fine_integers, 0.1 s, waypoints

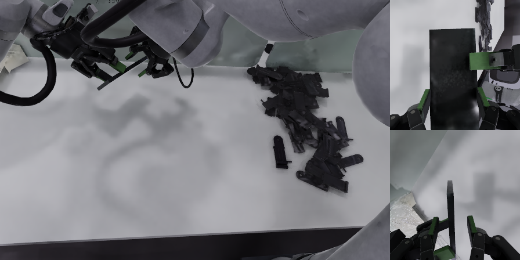R 552 51 168, 21 51 -83, -60 -60 -53, 50. L 527 104 153, -21 -79 -57, -24 -53 82, 74. Camera -3 20 742, 51 -16 -84, -8 -99 14
55215,5106,16807,-23857,9050,-214,5036,52660,10430,15303,21479,-3873,-975,7434

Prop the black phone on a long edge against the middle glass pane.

55651,5484,17085,-23730,8947,-378,5052,52868,9834,15786,21450,-3682,-1005,3450
